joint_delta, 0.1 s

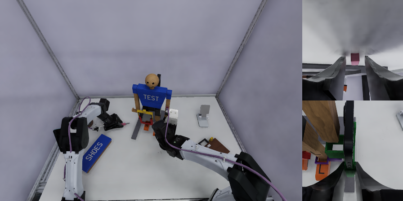R joints 45 88 56 -3 54 29, 364 -125 175, 91 -24 -33, -25 -97 0, 16. L joints -4 136 106 -53 19 -109, 486 190 14, 9 -33 -94, 97 25 1, 30. Camera -79 -18 836, 69 -1 -72, -2 -100 0

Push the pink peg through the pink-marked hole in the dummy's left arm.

R500500500500500500484 L499502498505501498499
